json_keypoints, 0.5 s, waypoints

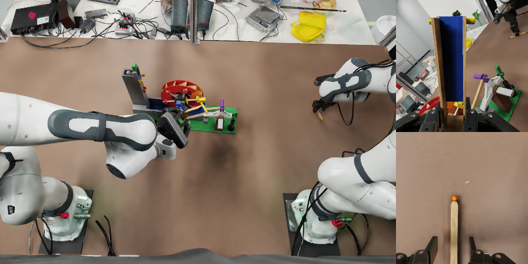R 489 -659 25, -1 -1 -100, 25 -97 1, 44. L 280 23 306, 76 -56 -34, -64 -53 -56, 31. Camera -186 -5 1092, 45 -1 -90, 1 -100 2
{"right": {"points": [489.8, -657.9, 145.4, 481.0, -627.9, 25.1, 497.0, -690.2, 25.6]}, "left": {"points": [189.2, 90.3, 346.3, 264.0, 9.8, 292.0, 296.3, 36.5, 320.2]}}

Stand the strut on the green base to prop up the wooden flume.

{"right": {"points": [496.0, -659.3, 138.7, 487.3, -628.0, 18.8, 503.2, -690.1, 18.6]}, "left": {"points": [188.7, 90.5, 345.6, 273.8, 18.0, 300.6, 286.4, 28.6, 312.0]}}
